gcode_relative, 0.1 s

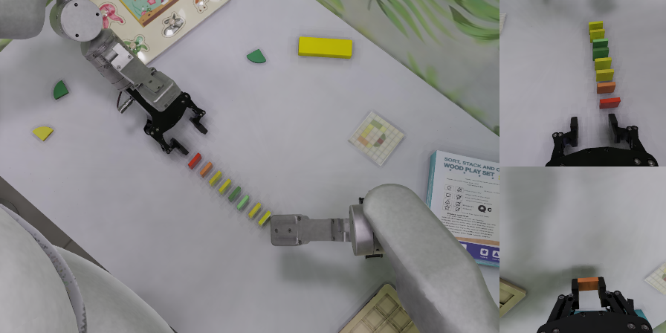R 374 -157 47, 15 2 -99, 71 69 12, 24. L 315 156 23, -1 -78 -63, -100 2 0, 40. Camera 166 -95 1004, 17 14 -98, 63 -77 0

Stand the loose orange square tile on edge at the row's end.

T1 G91 G1 X-6.0 Y4.3 Z1.3 A3.5 B1.6 C-1.8 S16.5
